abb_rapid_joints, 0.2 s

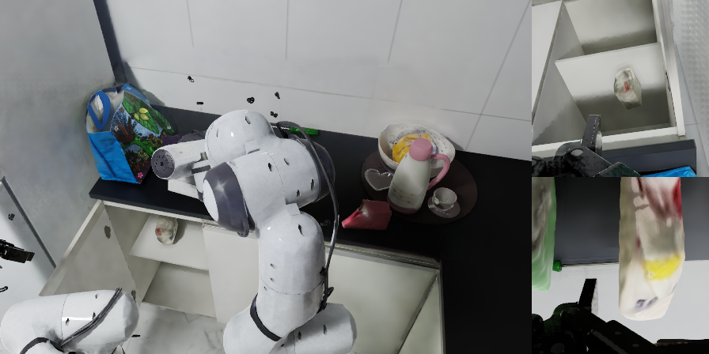R joints 11 8 18 -127 -88 146 114, 606 26 139, 77 -20 -61, 25 97 1, 88. L joints 11 -77 57 -163 33 112 47, 206 451 166, 44 -17 -88, 34 94 -1, 88. Camera -384 -193 1058, 70 5 -71, 6 -100 0
T_ROB_R: MoveAbsJ [10.7,7.6,17.6,-126.8,-88.2,145.6,113.6], vmax, fine, tool0;
T_ROB_R: g_MoveTo 87.6;
T_ROB_L: MoveAbsJ [10.7,-77.3,57.1,-163.3,33.4,112.3,47.4], vmax, fine, tool0;
T_ROB_L: g_MoveTo 87.8;

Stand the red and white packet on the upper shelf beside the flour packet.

T_ROB_R: MoveAbsJ [10.3,8.1,17.3,-126.0,-87.0,146.1,111.8], vmax, fine, tool0;
T_ROB_R: g_MoveTo 87.8;
